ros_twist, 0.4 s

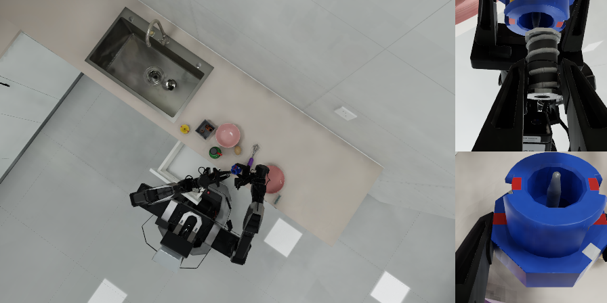R 434 -85 63, 4 80 -60, 73 39 57, 58. L 382 -53 113, 66 -66 -35, 73 46 51, 19. Camera 422 -28 1478, 5 3 -100, 49 -87 0

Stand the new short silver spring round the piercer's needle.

right_twist: {linear: {x: 0.000, y: 0.000, z: 0.000}, angular: {x: 0.00, y: 0.00, z: 0.00}}
right_gripper: {position: 0.017}
left_twist: {linear: {x: 0.002, y: -0.008, z: -0.001}, angular: {x: 0.00, y: 0.00, z: 0.00}}
left_gripper: {position: 0.000}
